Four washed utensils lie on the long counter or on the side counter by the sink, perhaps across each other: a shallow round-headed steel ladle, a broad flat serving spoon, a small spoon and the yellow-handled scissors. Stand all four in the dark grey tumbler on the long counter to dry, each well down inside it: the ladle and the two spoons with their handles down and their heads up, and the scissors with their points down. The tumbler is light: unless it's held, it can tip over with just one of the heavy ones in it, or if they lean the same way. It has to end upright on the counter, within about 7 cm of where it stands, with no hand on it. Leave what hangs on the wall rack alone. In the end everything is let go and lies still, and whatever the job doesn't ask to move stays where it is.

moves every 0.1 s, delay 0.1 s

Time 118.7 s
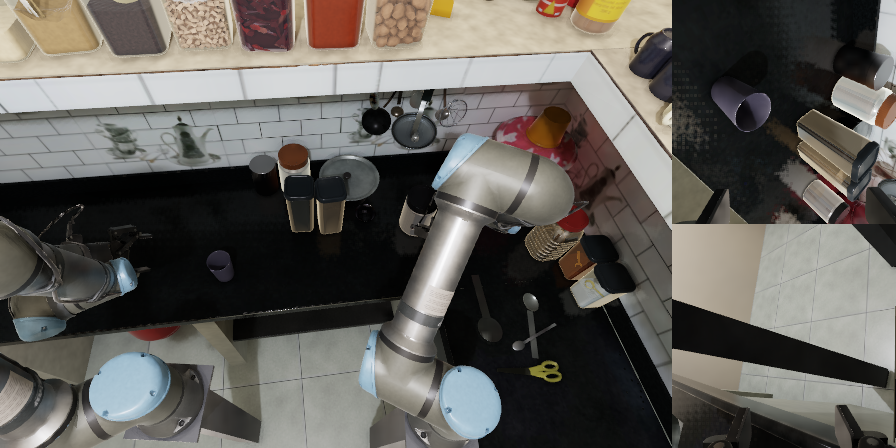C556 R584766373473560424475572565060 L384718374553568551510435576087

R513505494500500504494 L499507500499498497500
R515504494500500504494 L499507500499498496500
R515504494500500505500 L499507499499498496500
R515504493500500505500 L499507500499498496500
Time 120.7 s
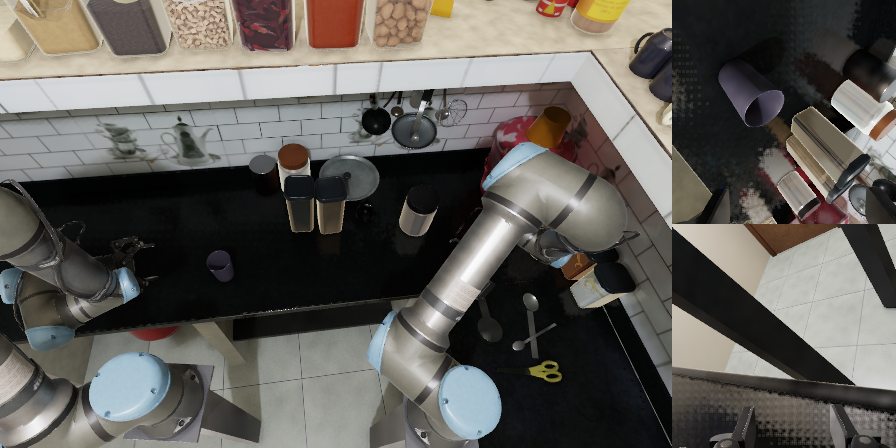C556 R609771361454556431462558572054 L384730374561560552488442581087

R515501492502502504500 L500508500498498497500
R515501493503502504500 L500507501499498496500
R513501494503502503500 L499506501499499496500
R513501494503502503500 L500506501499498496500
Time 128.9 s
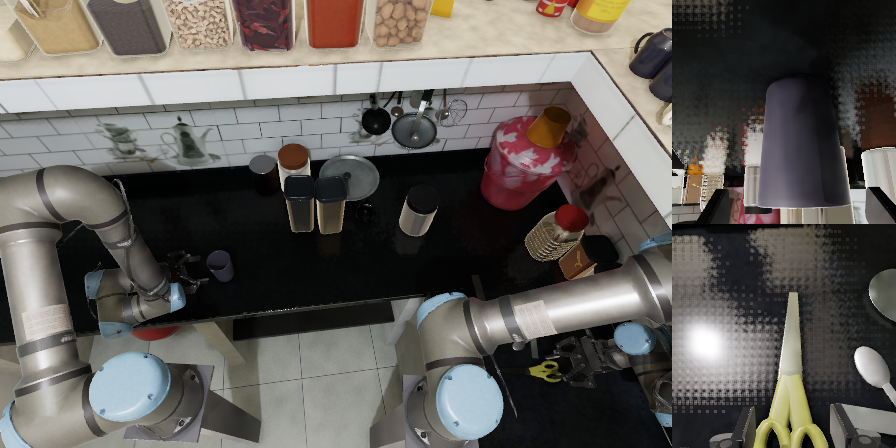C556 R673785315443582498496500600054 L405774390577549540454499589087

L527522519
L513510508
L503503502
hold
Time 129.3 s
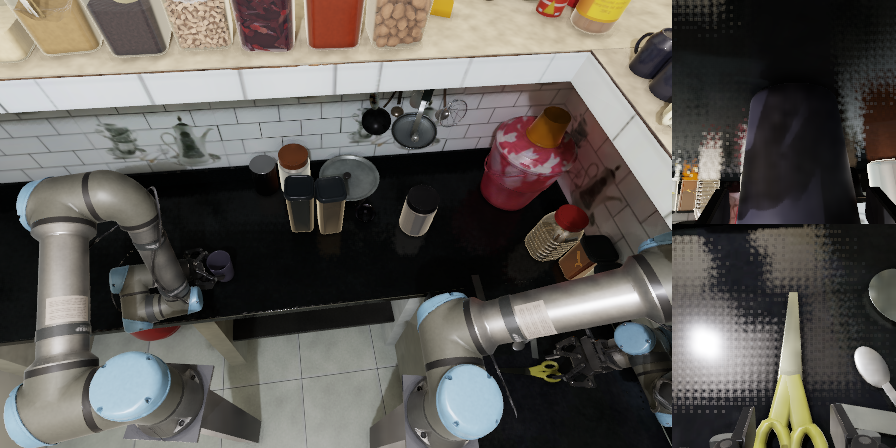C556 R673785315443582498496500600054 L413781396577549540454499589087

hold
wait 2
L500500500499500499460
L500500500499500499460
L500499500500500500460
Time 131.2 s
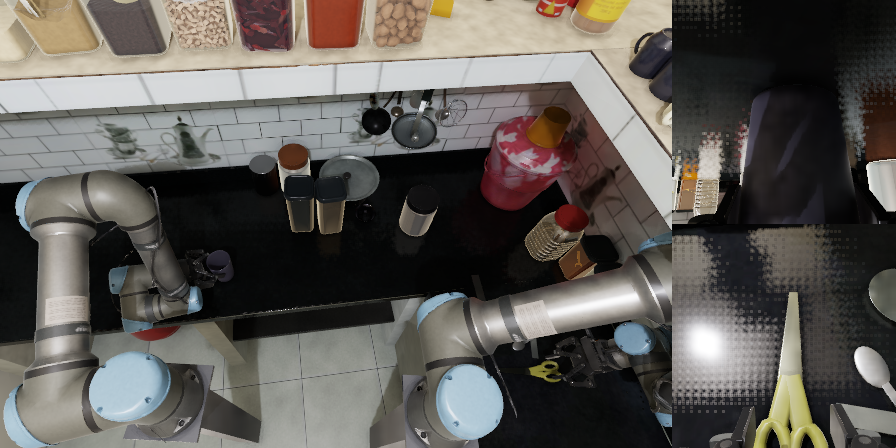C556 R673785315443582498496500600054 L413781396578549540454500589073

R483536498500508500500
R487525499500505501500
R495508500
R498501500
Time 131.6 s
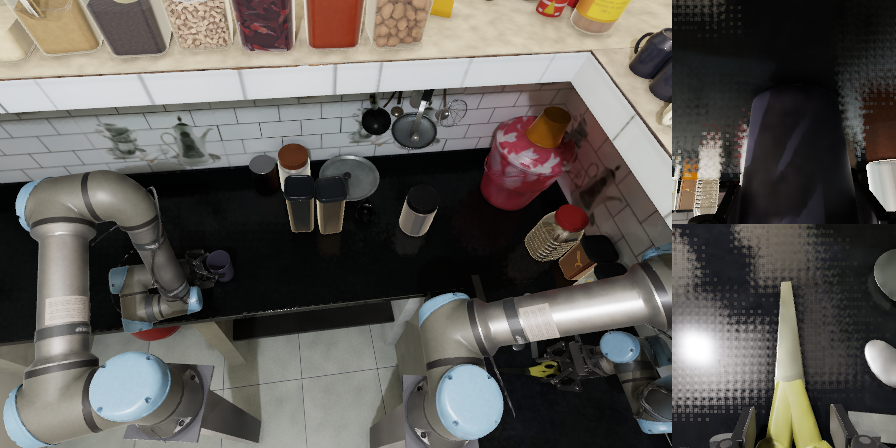C556 R670794314443582502503500600054 L413781396578549540454500589073

R498501500
R498501500
R498501500
R498501500
R499501500
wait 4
R500501499
hold
hold
R500501499
hold
R500502500
hold
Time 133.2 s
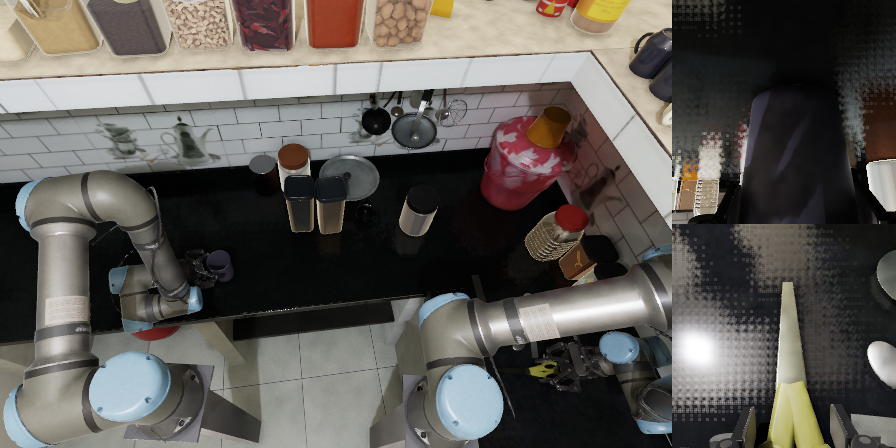C556 R669795314442582502503500600054 L413781396578549540454500589073

R500502500
hold
R501502500
hold
hold
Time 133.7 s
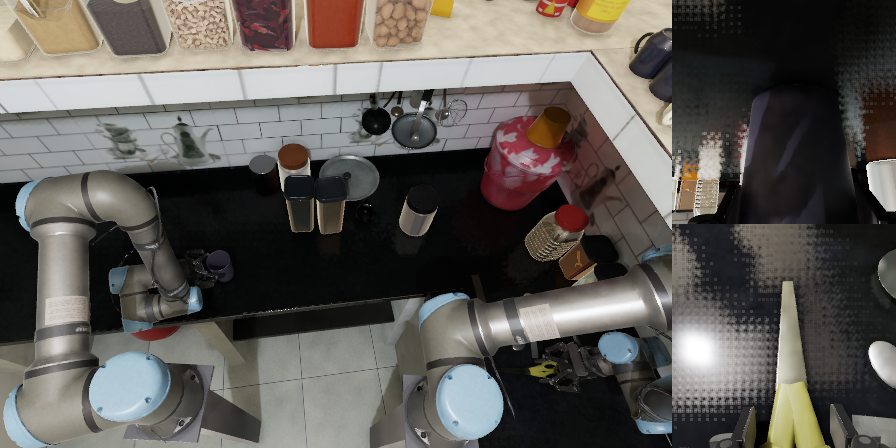C556 R669795314442582502503500600054 L413781396578549540454500589073

R501501500
hold
R501502500
hold
R500502500
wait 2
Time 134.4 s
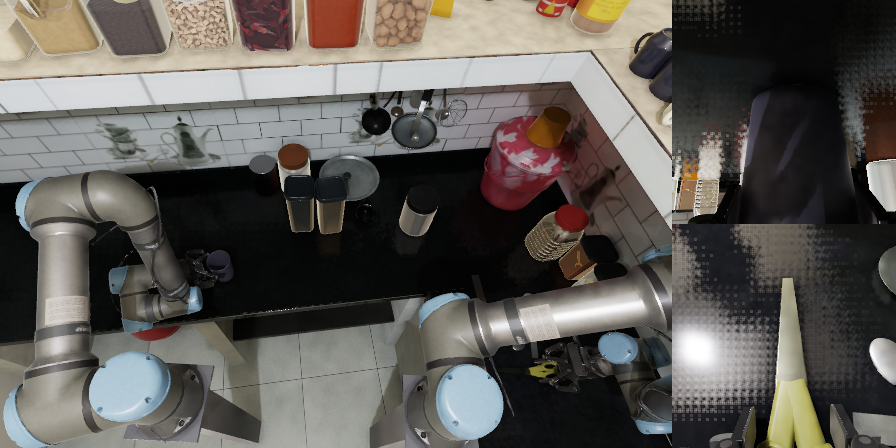C556 R669796314442582502503500600054 L413781396578549540454500589073

R500501500
R500502500
R500502500
R500500500
hold
R500499500
R500498500
R500497500
R499497500
R499498500
hold
R501499500
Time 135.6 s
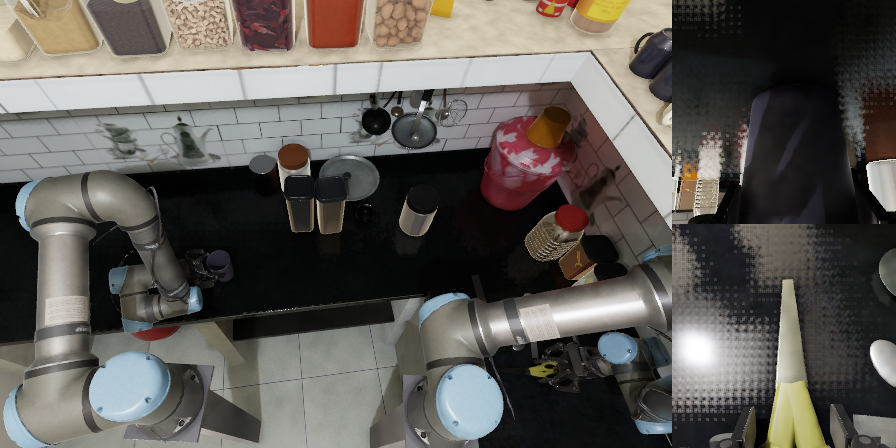C556 R669796314442582502503500600054 L413781396578549540454500589073

hold
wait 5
R501500500500500500460
R501500500500500500460
R500500500500500500460
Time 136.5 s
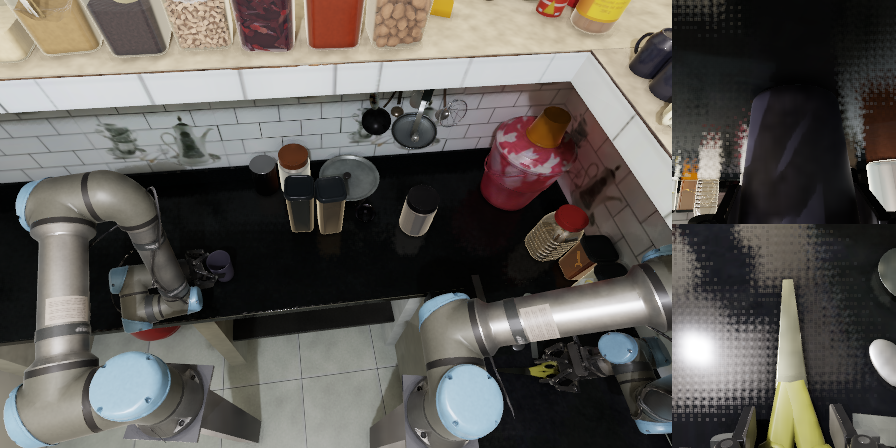C556 R669796314442582502503500600046 L413781396578549540454500589073

R499500500500500500461
R499500500500500500463
R500500500500500500463
R500500500500500500463
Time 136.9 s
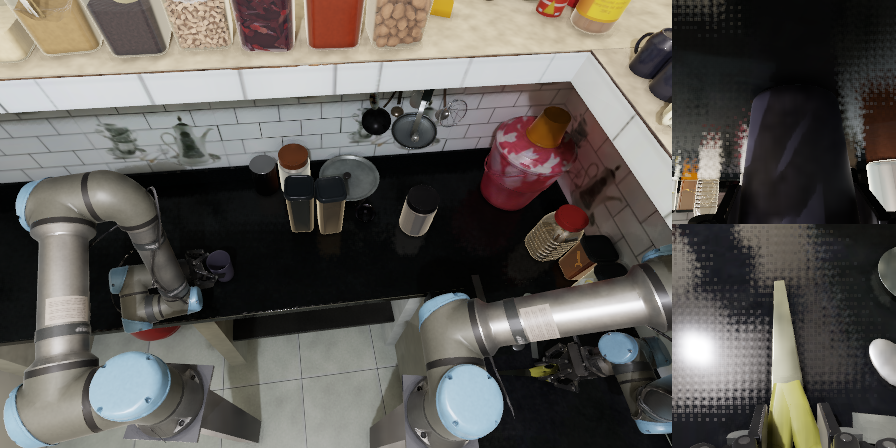C556 R669796314442582502503500600037 L413781396578549540454500589073

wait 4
R501488501
R502476501
R509461505
R515456509
R518461512
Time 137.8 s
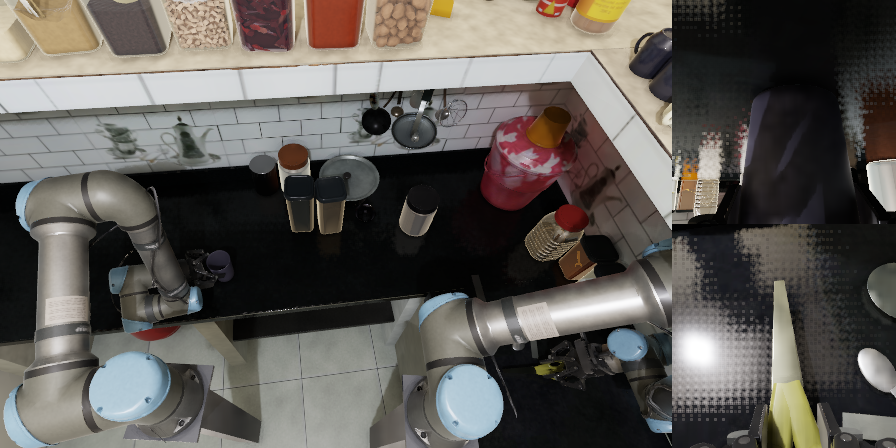C556 R671787315442582502503500600037 L413781396577549540454500589073

R516470510
R509486506
R504494503
hold
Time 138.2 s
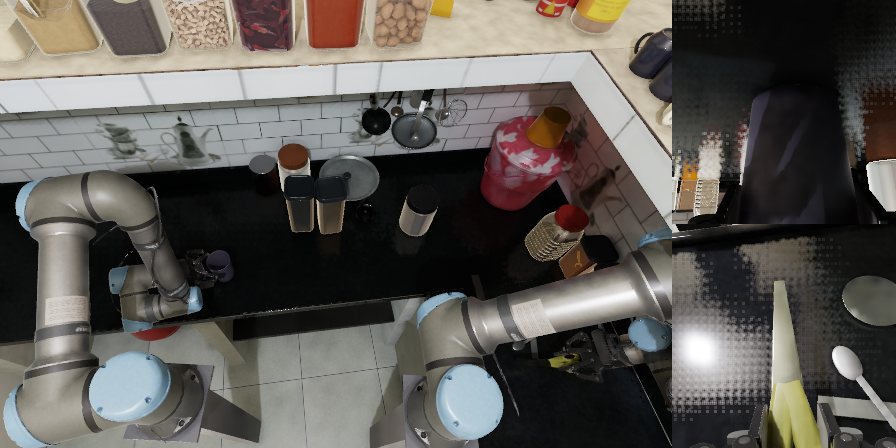C556 R676777317442582502503500600037 L413781396577549540454500589073

hold
R499500503
R496500508499497500490
R492501517497493499490
R487502526495489498490
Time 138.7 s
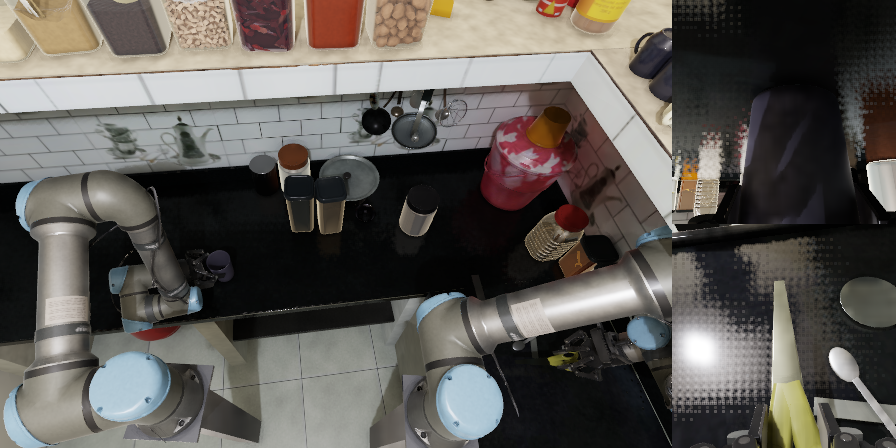C556 R675777319442582500501501600037 L413781396577549540454500589073

R482502535494486497490
R476502541494483497490
R469502548493480496490
R465502552492478495490
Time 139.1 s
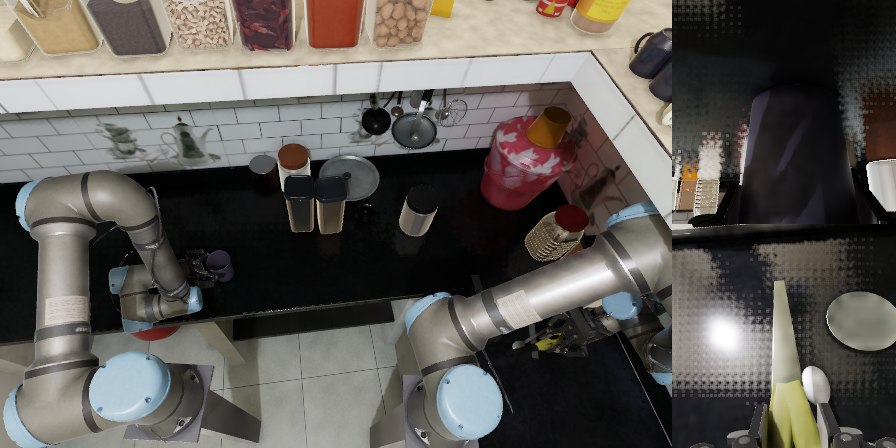C556 R669777332447583484483508598037 L413781396578549540454500589073

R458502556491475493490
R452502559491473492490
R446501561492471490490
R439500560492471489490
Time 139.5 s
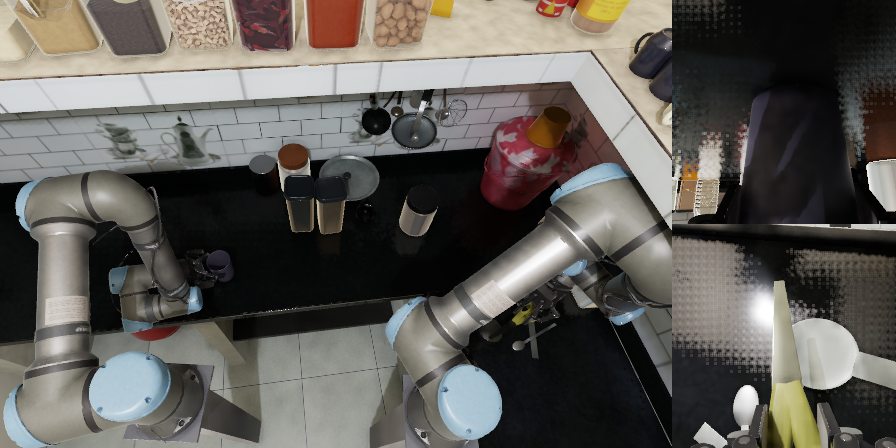C556 R655778354463584460455521587034 L413781396578549540454500589073

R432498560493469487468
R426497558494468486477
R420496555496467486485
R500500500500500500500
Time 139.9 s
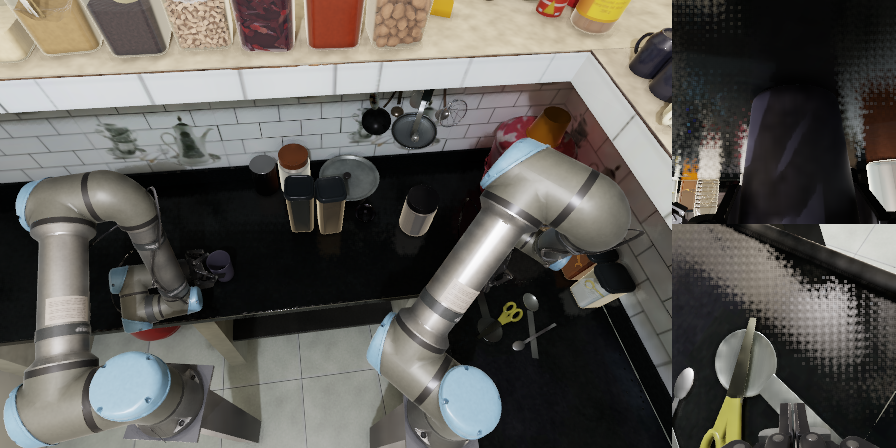C556 R631777376496583444430537561002 L413781396578549540454500589073

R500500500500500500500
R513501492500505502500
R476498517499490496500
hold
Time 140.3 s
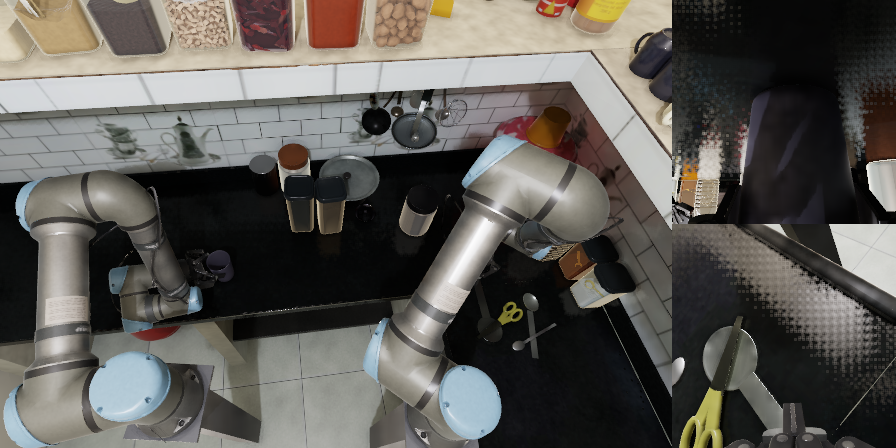C556 R627777379500583444428539557000 L413781396577549540454500589073

hold
hold
hold
R500500500500500500540
R500500500500500500540
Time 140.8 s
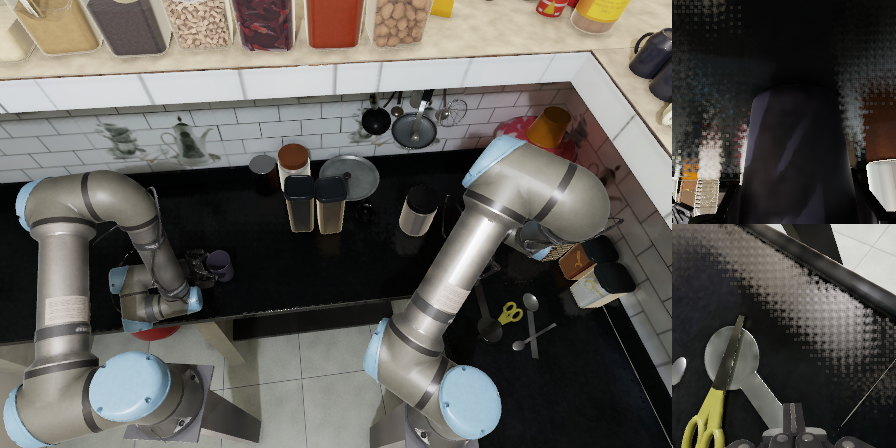C556 R627777379501583444428540557000 L413781396577549540454500589073

R500500500500500500540
R500500500500500500540
R500500500500500500529
R500500500500500500517
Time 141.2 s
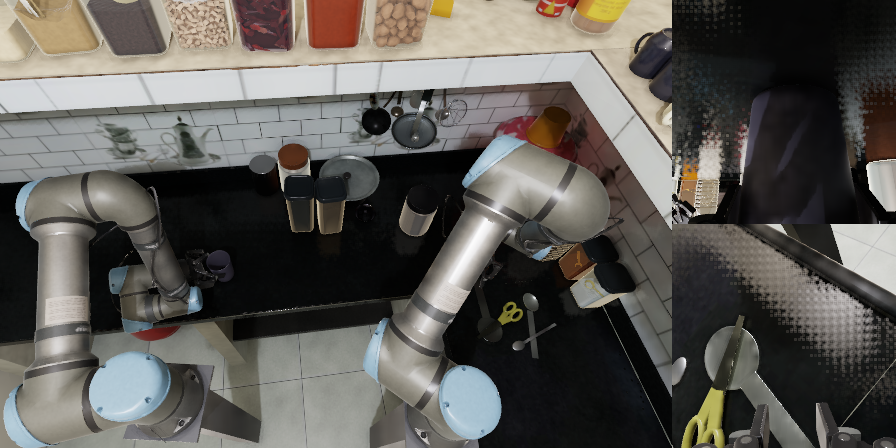C556 R627777379501583444428540557041 L413781396578549540454500589073

R500500500500500500505
hold
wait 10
R507503496501503503500
R525511487502509510500
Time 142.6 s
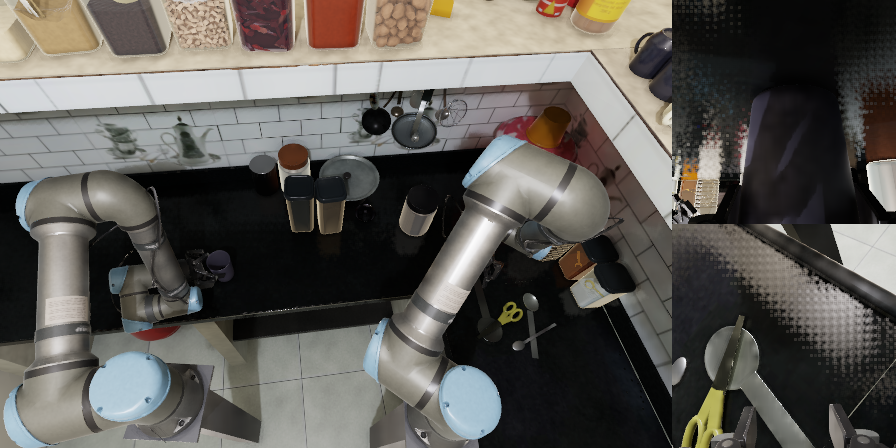C556 R628777379500583444428539557053 L413781396578549540454500589073

R548520475506517518500
R565526465510522523500
R569525460514524523500
R561521462514522520500
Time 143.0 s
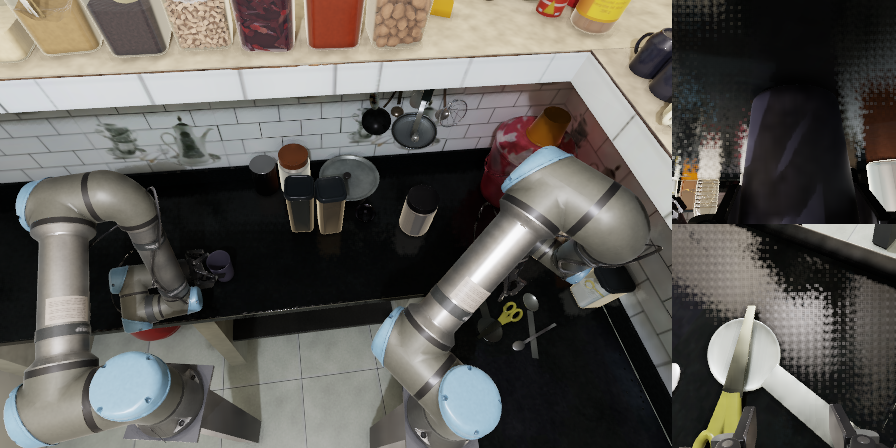C556 R644783369472585455435519574053 L413781396578549540454500589073

R543513472511516513500
R520506486506507506500
R505502496
hold
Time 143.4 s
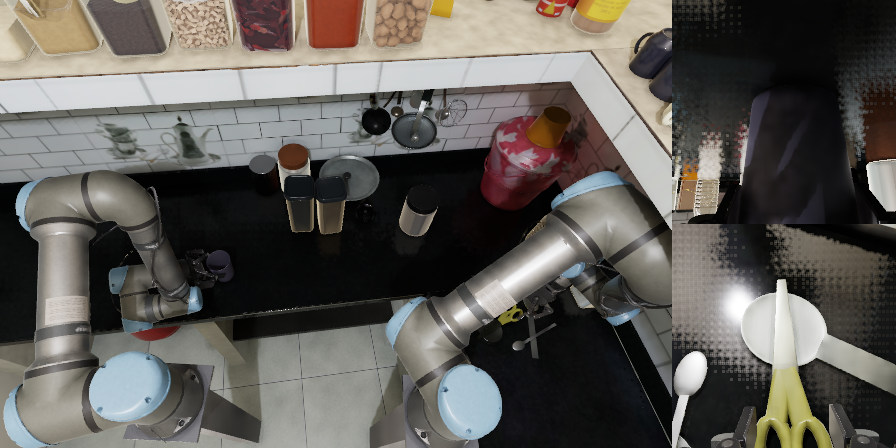C556 R658788360453584472448500585053 L413781396578549540454500589073

hold
hold
R496509497
R490524490500499500500
R487530487
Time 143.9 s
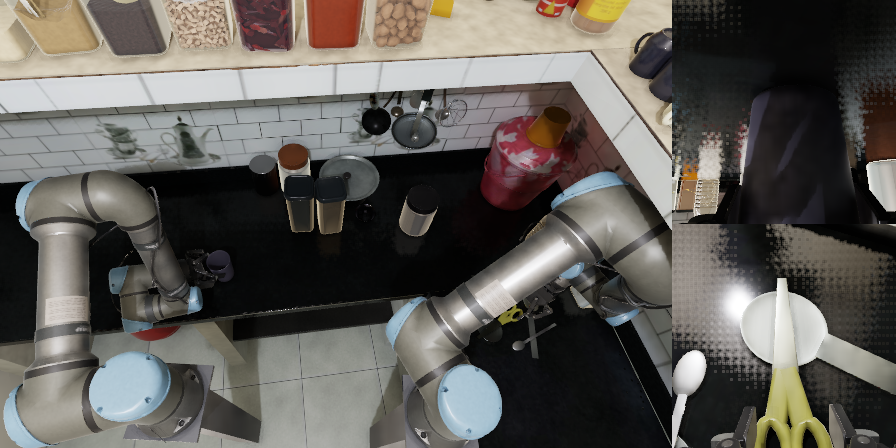C556 R657789359454584472448500585053 L413781396578549540454500589073

R491520491
R497506497
hold
hold
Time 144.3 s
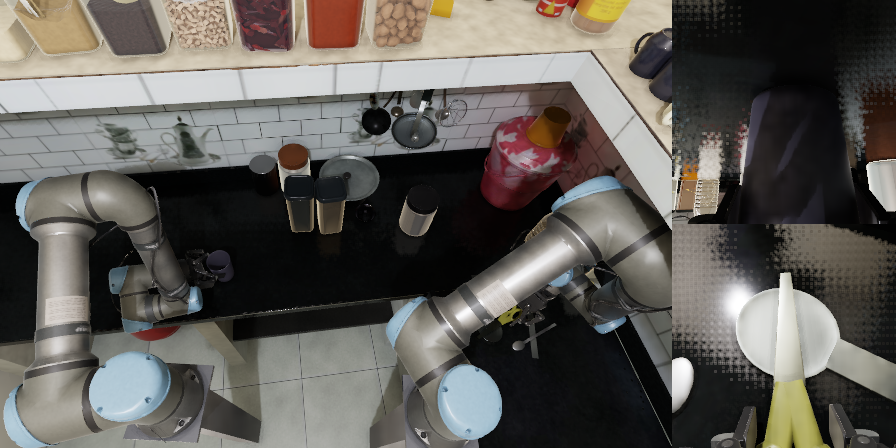C556 R654796357454584471447500585053 L413781396578549540454500589073

hold
R500501500
hold
R500502499
hold
R501502500
hold
R501502500
hold
R501502500
R500500500
hold
R500499500
R500498500
R500497500
R500497501
hold
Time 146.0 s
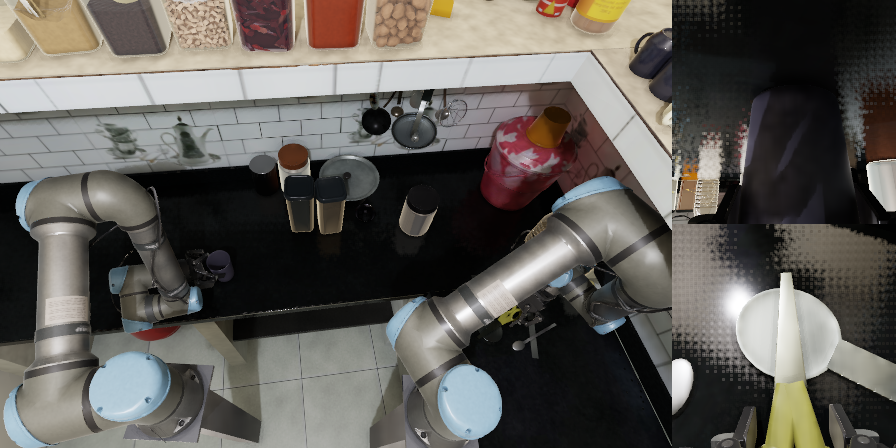C556 R654796357454584471447500585053 L413781396578549540454500589073

hold
hold
R500499500
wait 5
R500500500500500500460
R500500500500500500460
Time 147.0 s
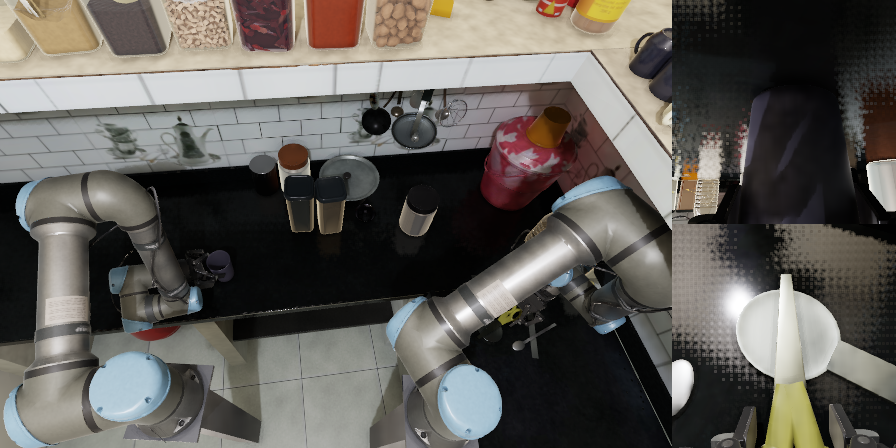C556 R654796357454584471447500585052 L413781396578549540454500589073

R500500500500500500460
R500500500500500500463
R500500500500500500463
R500500500500500500463
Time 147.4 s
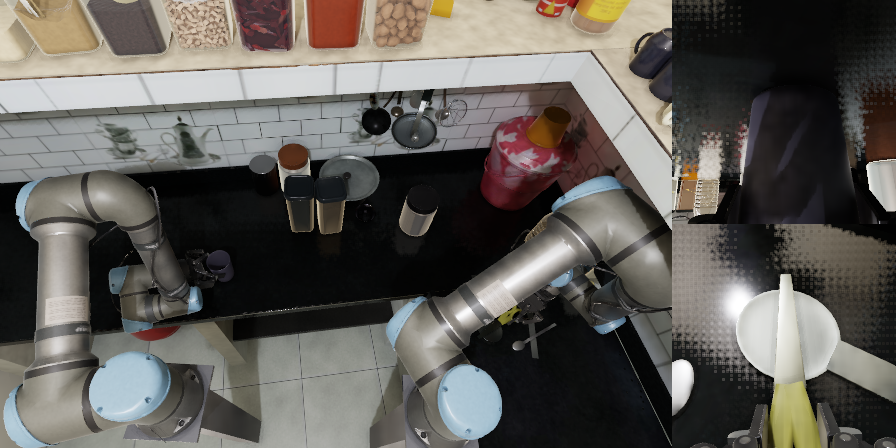C556 R654796357454584471447500585037 L413781396578549540454500589073

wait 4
R501489500
R501479500
R504464502
R507459504
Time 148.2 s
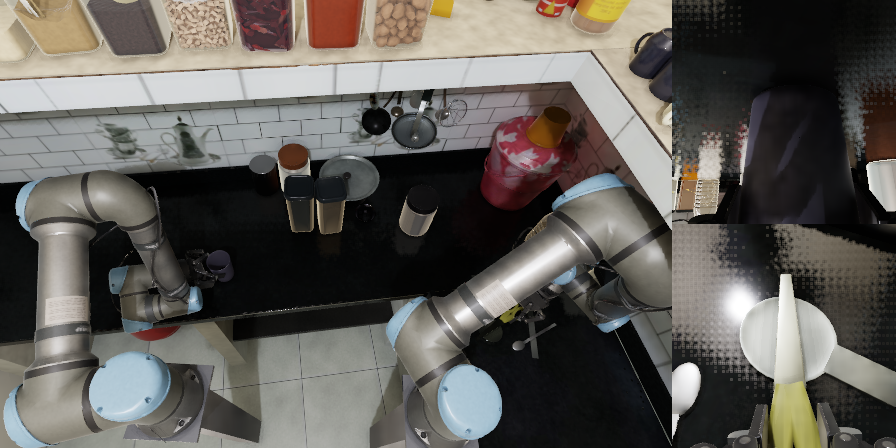C556 R654792357454584472447500585037 L413781396578549540454500589073

R508463506
R508472506
R505486503
R502493502
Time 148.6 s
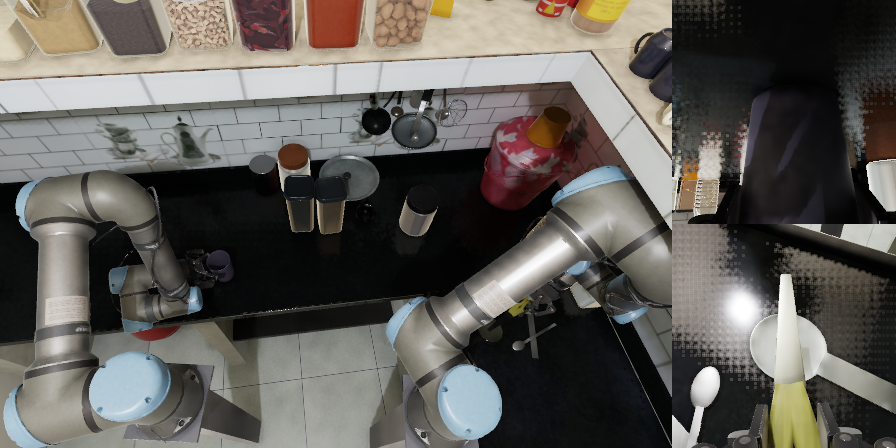C556 R656780358454584471447500585037 L413781396578549540454500589073

R500500500
hold
R498500502500499500490
R492501508499496499490
R484501518498492497490
R474501527498487495490
